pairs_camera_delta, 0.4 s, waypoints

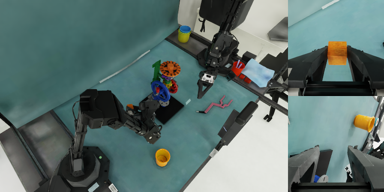R 258 0 894, -33 94 -1, -16 -7 -99, 37. L -61 57 891, -47 -49 73, 86 -6 51, 24. Camera 824, 0 -60 -80

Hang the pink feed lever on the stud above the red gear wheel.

R: position x=+63 y=+17 z=+1 rotation rx=+26.6 ry=+3.6 rz=-5.6 grip=+1 | L: position x=+111 y=+13 z=-18 rotation rx=+3.8 ry=+5.2 rz=-4.0 grip=-15
